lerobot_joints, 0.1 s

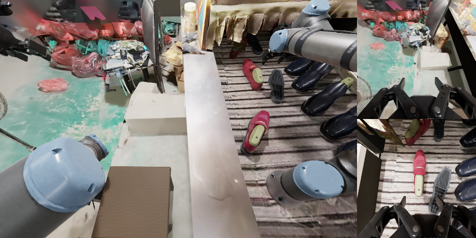R joints -81 -101 -101 -54 89 4, 621 -512 202, 25 2 -97, 9 -100 0, 87. L joints -45 -52 -110 -86 70 41, 370 524 414, 47 0 -88, -1 -100 0, 87. Camera -121 -19 752, 55 3 -83, 2 -100 -2
{"right_j1.pos": -80.5, "right_j2.pos": -100.6, "right_j3.pos": -101.2, "right_j4.pos": -53.7, "right_j5.pos": 89.0, "right_j6.pos": 3.9, "right_grip.pos": 99, "left_j1.pos": -45.4, "left_j2.pos": -52.5, "left_j3.pos": -110.4, "left_j4.pos": -86.5, "left_j5.pos": 70.4, "left_j6.pos": 41.2, "left_grip.pos": 100}

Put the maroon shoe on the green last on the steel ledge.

{"right_j1.pos": -81.5, "right_j2.pos": -115.0, "right_j3.pos": -90.3, "right_j4.pos": -54.3, "right_j5.pos": 89.8, "right_j6.pos": 1.4, "right_grip.pos": 100, "left_j1.pos": -45.4, "left_j2.pos": -52.5, "left_j3.pos": -110.4, "left_j4.pos": -86.5, "left_j5.pos": 70.4, "left_j6.pos": 41.2, "left_grip.pos": 100}
